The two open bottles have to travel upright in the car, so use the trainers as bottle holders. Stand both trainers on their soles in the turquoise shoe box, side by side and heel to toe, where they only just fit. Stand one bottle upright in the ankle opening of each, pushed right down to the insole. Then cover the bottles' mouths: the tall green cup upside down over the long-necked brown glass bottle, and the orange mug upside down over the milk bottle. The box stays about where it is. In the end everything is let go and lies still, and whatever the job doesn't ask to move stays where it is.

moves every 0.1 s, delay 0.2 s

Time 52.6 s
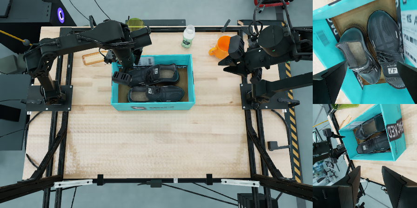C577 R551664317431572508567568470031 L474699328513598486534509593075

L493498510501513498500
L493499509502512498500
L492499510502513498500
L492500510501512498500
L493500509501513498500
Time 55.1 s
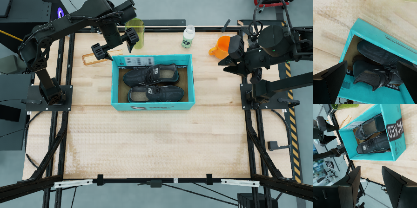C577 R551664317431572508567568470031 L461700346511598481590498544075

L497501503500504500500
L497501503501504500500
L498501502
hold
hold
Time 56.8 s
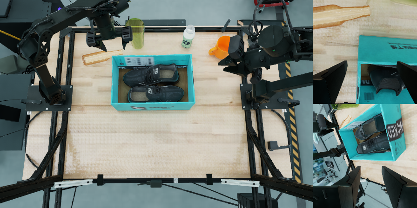C577 R551664317431572508567568470031 L453704355509597479599492506075

L491507508500514499500
L491507509500513499500
L492507508500513499500
L491508508500514499500
L492507507500512499500
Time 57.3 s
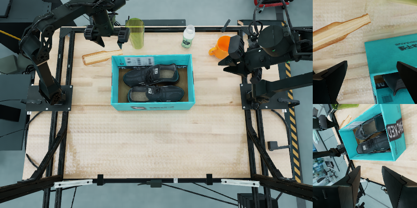C577 R551664317431572508567568470031 L450707360507597477598489483075

L492507507500513499500
L491508507500514499500
L492507506500513499500
L492508506500513500500
L492509506499514500500
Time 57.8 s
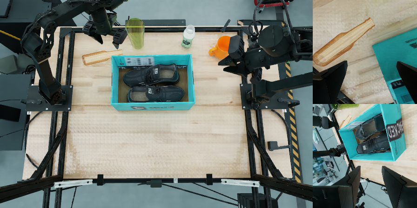C577 R551664317431572508567568470031 L445711364503597475591487460075

L493508505499512499500
L493507505500513499500
L493509506500515499500
L494508504500512500500
L494509504499512500500
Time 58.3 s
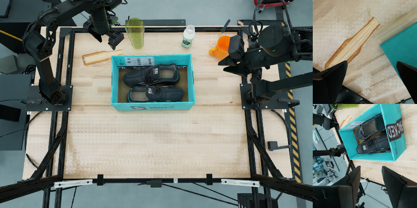C577 R551664317431572508567568470031 L442714366499596474580485442075

L493509505499514500500
L495508504499512499500
L495508504500512499500
L495509503499512500500
L495509503499513500500
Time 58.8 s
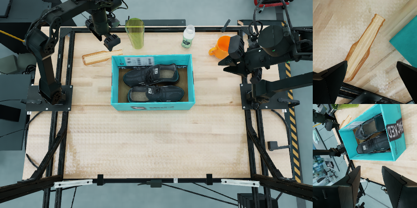C577 R551664317431572508567568470031 L439719368494596473565483425075

L496508503500511500500
L497507502500511500500
L497508502499511500500
L497507502499509500500
L498507501499508500500
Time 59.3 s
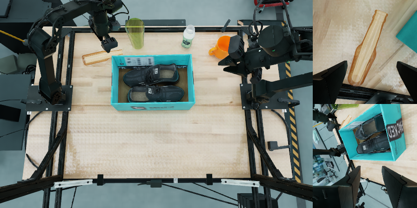C577 R551664317431572508567568470031 L437723369489596473548482414075

L498506501499507500500
L499505501499507500500
L498505501500506500500
L498505500500506500500
L499505501500506500500
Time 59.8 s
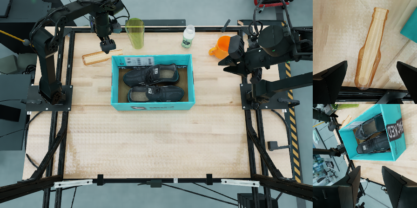C577 R551664317431572508567568470031 L436726370486595474536480409075

L499505501499506500500
L499505500499506500500
L499505500499506500500
L499505500499506500500
L499505500499506500500
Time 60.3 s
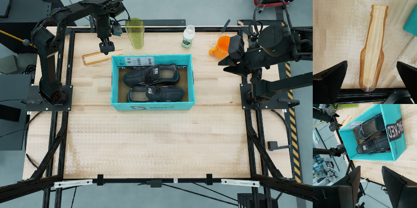C577 R551664317431572508567568470031 L436728370484595474527479406075

L499505500500506500500
L499505500500505501500
L499503500
hold
hold
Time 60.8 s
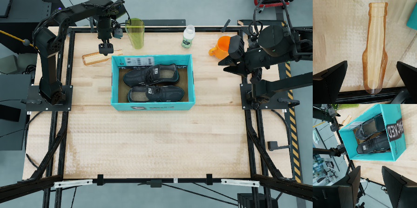C577 R551664317431572508567568470031 L436731370481595475518479404075

hold
R500500500501500500531
R500499500501500500531
R500500500500500500519
hold
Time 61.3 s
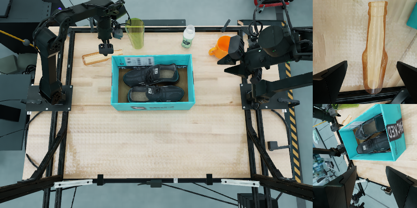C577 R551664317431572508567568471051 L436731370481595475518479404075

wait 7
R498502503501501499500
R491508512505504495500
R481514525510507491500
R474521537515510487500
R472529546519511483500
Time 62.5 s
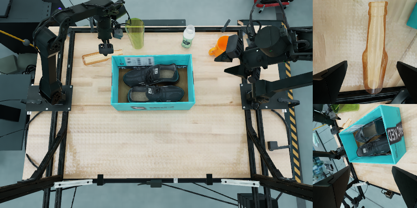C577 R549665320433573513568567470062 L436731370481595475518479404075

R472535554522511479500
R476538560523511476500
R481542562523511473500
R487543561523510471500
R493542558522508470500
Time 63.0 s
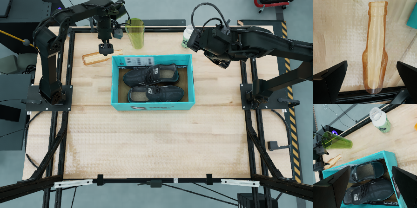C577 R535683346468581550585548477062 L436731370481595475518479404075

R498539552519507471500
R502534544516505474500
R503529535512504478500
R504522526509503483500
R503513515505502489500
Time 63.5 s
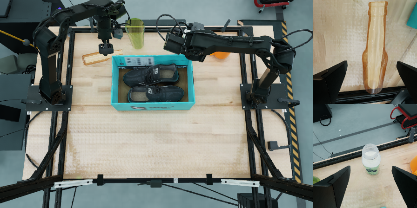C577 R534704372512564576597510476062 L436731370481595475518479404075

R501505506502500495500
hold
hold
hold
hold
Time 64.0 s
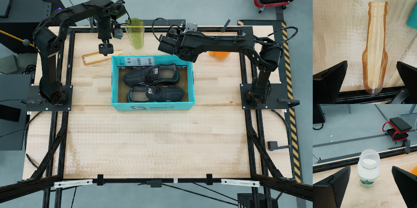C577 R535708377521557580597499475062 L436731370481595475518479404075

L496511495495500504500
L487529483486501511500
L483533480484501514500
L489518488490500508500
L498504498498500502500
hold
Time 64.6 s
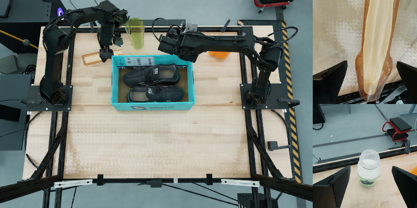C577 R535708377521557580597499475062 L431740365468587462520467408075

hold
hold
R501504506
R503515518
R507522528
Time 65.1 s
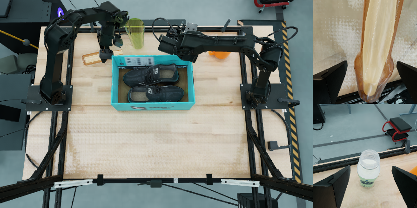C577 R535709378521557580597499475062 L431740365468586461521466408075

R506519524
R503510511
R500503502
hold
hold
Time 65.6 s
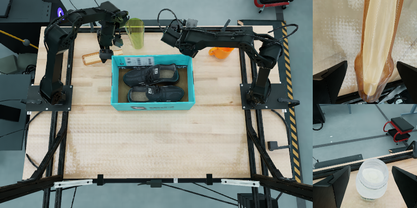C577 R537715387521557580597499476062 L431740365468586461521466408075

hold
hold
R500500499500500500460 L500500499499500500460
R500500500500500500460 L500500500500500500460
R500500500500500500460 L500500500500500500460
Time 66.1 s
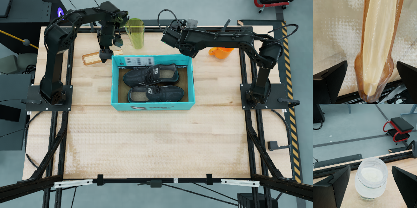C577 R537715386521557580597499476049 L431740365468586461521466408063

R500500500500500500463 L500501500500500500460
R500500500500500500463 L500500500500500500460
R500500500500500500463 L500500500500500500460
hold
hold
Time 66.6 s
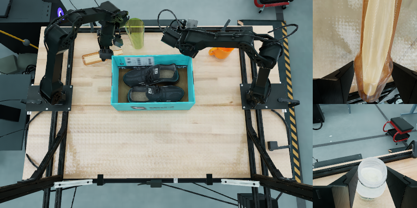C577 R537715386521557580597499476037 L431740365468586461520466408052

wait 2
R499484499500499500490
R497468498499497500490
R493457496499494501490
R492456495499492500490
R491457495500491500490
R490457495500490500490
R490456494499490501490
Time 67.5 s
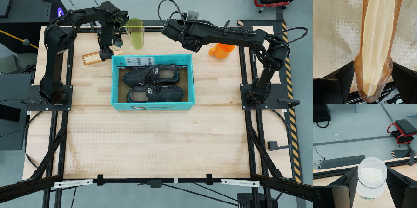C577 R534700385514559580599498484037 L431740365468586461520466408052

R491457494499491501490
R491457494499491500490
R491457495499491500490
R491456494499490500490
R491457494499490500490
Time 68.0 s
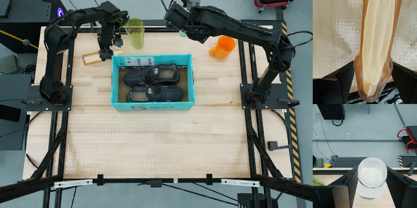C577 R528676382499560580600499503037 L431740365468586461520466408052

R495474496500494500490
R499491499
hold
hold
hold
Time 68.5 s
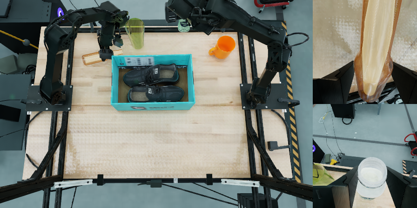C577 R526666380492561578599498512037 L431740365468586461520466408052

R491500494500497501490
R466503476500487501490
R436506450501475501490
R416510422501465501490
R412510399502460501490
R421509385502459502490
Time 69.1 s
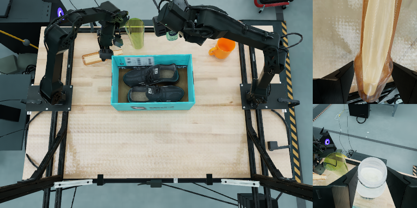C577 R508668366473561575594500534037 L431740365468586461520466408052

R438507384503462502490
R458505401503470502490
R477503436502481502490
R492501474500492501490
R499500497
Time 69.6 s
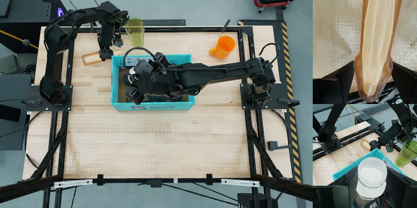C577 R477673313432557546556499583037 L431740365468586461520466408052

hold
R500498500
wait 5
R499506501
R499512502
R499515502500500499490
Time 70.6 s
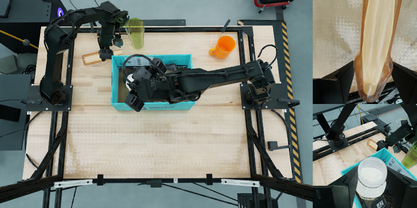C577 R475673310430557544553500585037 L431740365468586461520466408052

R499516502
R500515502500500499490
R500514502
R500514501
R500515500
